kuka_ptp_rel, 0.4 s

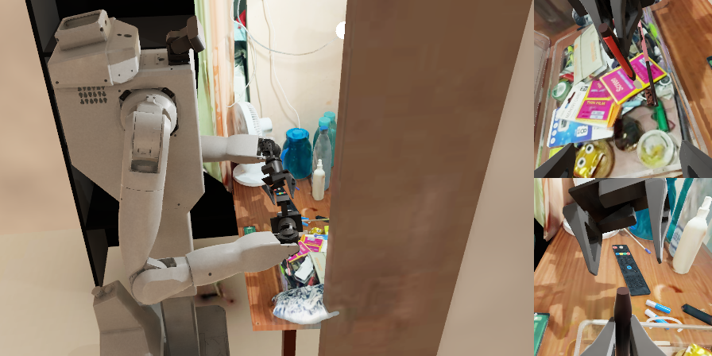R joints 11 -21 8 107 -4 2 72, 407 -56 161, 10 97 -21, 99 -7 13, 9. L joints -7 23 -14 -111 -16 -10 70, 415 40 151, 9 -88 -46, -89 14 -44, 69. Camera 144 -1528 1330, 11 82 -56, 99 -13 0

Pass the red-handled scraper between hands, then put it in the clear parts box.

R: PTP_REL {A1 -1.94, A2 -4.87, A3 3.20, A4 4.16, A5 11.69, A6 -8.19, A7 -1.74}
R: GRIP(0.0)
L: PTP_REL {A1 -5.64, A2 2.03, A3 2.35, A4 -1.64, A5 -12.32, A6 -13.13, A7 -12.31}
L: GRIP(69.2)
